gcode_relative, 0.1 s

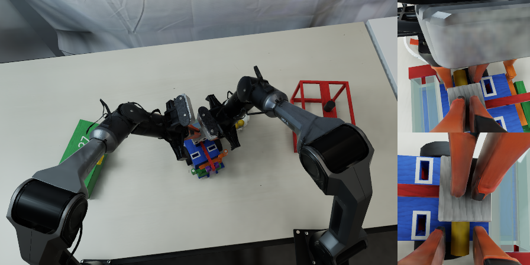R 335 -50 76, -7 47 -88, 95 30 9, 17. L 323 -7 118, 7 -69 -72, -99 -10 1, 0. Camera 9 -5 867, 39 -1 -92, -12 -99 -4

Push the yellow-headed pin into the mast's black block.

T1 G91 G1 X-0.3 Y0.8 Z-0.1 A0.0 B0.0 C0.0 S24.8
